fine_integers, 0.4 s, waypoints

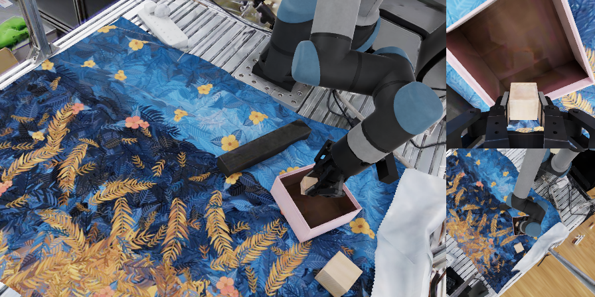R 401 243 114, 13 -28 -95, 90 45 -1, 28. Camera 913 215 776, -57 -22 -79, -51 85 13
40119,24311,11365,15092,24418,-2493,2811

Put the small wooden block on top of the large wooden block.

47469,32412,11585,10983,26300,-1807,31
